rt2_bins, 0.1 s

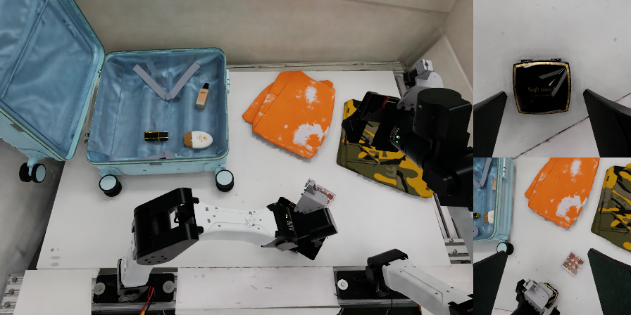R 250 -229 362, 88 19 -44, 6 -95 -30, 95. L 125 -107 40, 46 -30 -84, -55 -84 0, 91. Camera -180 37 955, 51 1 -86, -1 -100 -1

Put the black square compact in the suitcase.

0 128 128 128 128 128 128 1 128 128 128 128 128 128 9
